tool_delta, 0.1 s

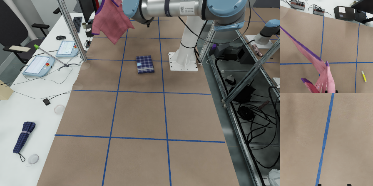R 82 860 1550, 0 100 0, -13 0 99, 44. L -231 416 1323, 0 91 41, -1 -41 91, 12. Camera 1001, -1 81 58, 100 1 0

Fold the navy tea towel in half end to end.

R500500500500500500501 L496526512498499500488
